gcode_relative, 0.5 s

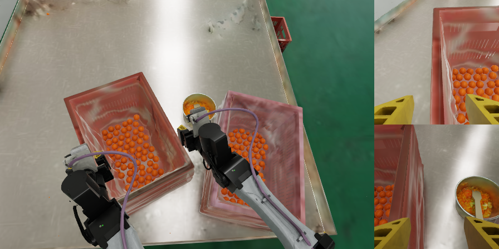R 464 110 279, 81 32 -49, 37 -93 0, 49. L 353 421 280, 80 39 -45, 44 -90 0, 48. Camera 147 199 941, 43 -11 -89, -4 -99 10

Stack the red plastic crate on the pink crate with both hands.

T1 G91 G1 X4.3 Y27.1 Z-3.9 A0.4 B-0.6 C2.1 S50.4
T2 G91 G1 X0.0 Y0.0 Z0.0 A0.0 B0.0 C0.0 S48.9
